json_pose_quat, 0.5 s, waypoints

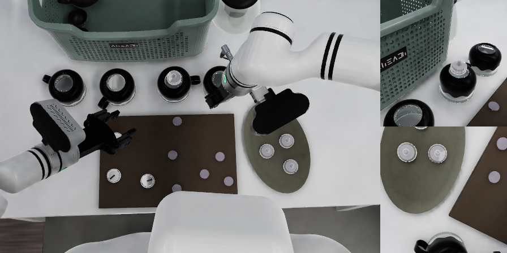R 350 -55 124, 10 11 -99, -48 88 5, 34. L 313 152 83, 47 -59 -65, -77 -64 3, 40. Camera 71 21 1014, 24 -1 -97, -4 -100 0
{"right": {"position": [0.350, -0.055, 0.124], "rotation": [0.062, -0.246, 0.966, 0.041], "gripper": 0.034}, "left": {"position": [0.313, 0.152, 0.083], "rotation": [0.189, 0.826, -0.378, 0.373], "gripper": 0.040}}

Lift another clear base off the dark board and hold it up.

{"right": {"position": [0.343, -0.044, 0.123], "rotation": [-0.002, -0.252, 0.968, -0.002]}, "left": {"position": [0.287, 0.194, 0.078], "rotation": [0.211, 0.787, -0.414, 0.406], "gripper": 0.041}}
